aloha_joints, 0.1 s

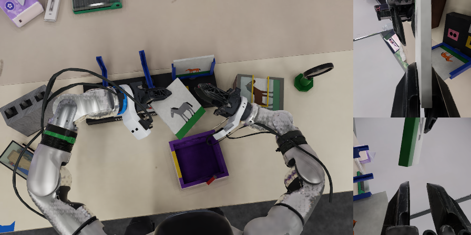R joints -52 -53 53 34 -35 -51 -42, 359 -71 177, 47 84 28, -4 -30 95, 19. L joints -83 55 -60 26 14 -57 -23, 342 10 212, 21 -85 -49, 5 50 -86, 5. Camera 70 17 958, 28 -3 -96, -11 -99 0
[-1.447, 0.966, -1.042, 0.461, 0.251, -0.997, -0.397, 0.06, -0.909, -0.921, 0.923, 0.598, -0.604, -0.886, -0.728, 0.24]

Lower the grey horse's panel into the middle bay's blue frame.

[-1.505, 0.979, -1.064, 0.428, 0.293, -0.923, -0.493, 0.00, -0.935, -0.874, 0.907, 0.537, -0.531, -0.739, -0.605, 0.26]
